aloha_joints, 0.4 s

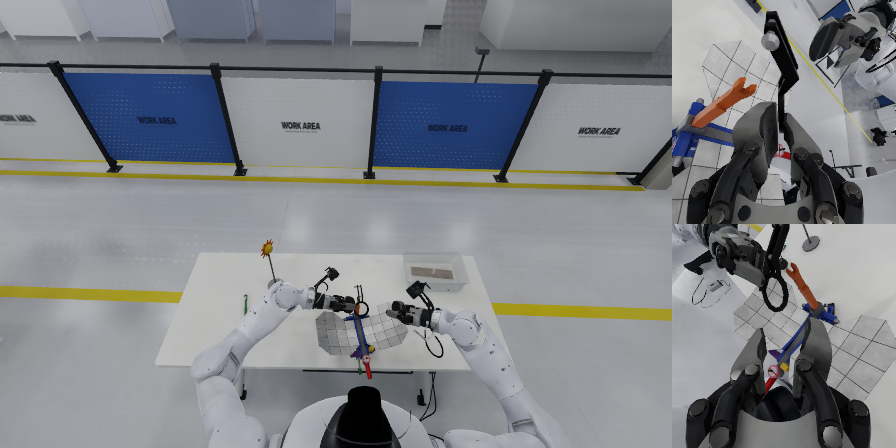R joints -56 -33 69 -112 6 -10 50, 447 -136 350, 40 84 -36, 71 -53 -46, 36. L joints 21 -56 -25 -74 -28 -30 -51, 477 -8 318, -1 -98 -22, -66 -16 73, 5. Camera -101 44 1323, 70 2 -71, 3 -100 0
[0.363, -0.970, -0.444, -1.287, -0.491, -0.525, -0.899, 0.04, -0.984, -0.583, 1.207, -1.956, 0.113, -0.168, 0.869, 0.30]

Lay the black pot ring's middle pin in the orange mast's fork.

[0.370, -1.059, -0.447, -1.090, -0.619, -0.602, -1.022, 0.00, -0.984, -0.583, 1.207, -1.956, 0.113, -0.168, 0.869, 0.31]
